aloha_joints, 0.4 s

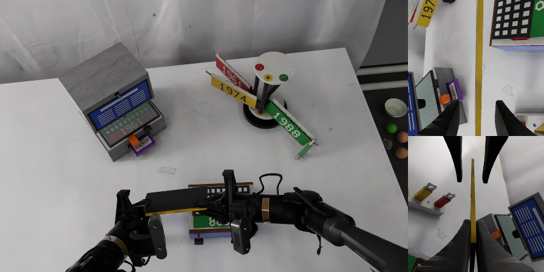R joints 29 85 -35 -71 -49 -2, 230 5 206, 24 93 -29, 70 4 71, 4. L joints -42 59 -34 26 25 32, 236 123 194, 66 -35 -66, -72 -4 -70, 33. Camera 3 7 944, 47 -3 -88, -11 -99 -2
[-0.740, 1.030, -0.590, 0.449, 0.433, 0.566, 0.33, 0.507, 1.489, -0.607, -1.243, -0.855, -0.043, 0.04]

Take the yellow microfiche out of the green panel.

[-0.736, 1.035, -0.566, 0.483, 0.391, 0.531, 0.30, 0.505, 1.489, -0.607, -1.243, -0.855, -0.043, 0.00]
